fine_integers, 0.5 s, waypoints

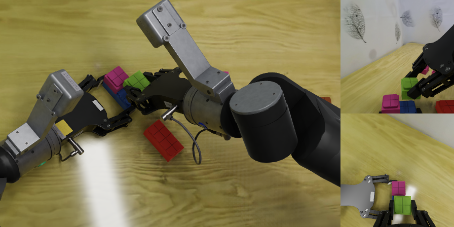R 450 71 76, 51 38 -77, 61 -80 0, 31. L 457 105 16, 59 -76 -28, -79 -62 0, 63. Camera 152 199 713, 35 -24 -90, -8 -97 23
45014,7143,7552,-26282,-8876,-9433,3087,45676,10533,1562,19429,-9452,14625,6345

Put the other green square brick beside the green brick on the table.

42352,-10724,6942,-28866,-2846,-10278,0,45675,10530,1562,19446,-9441,14624,5866
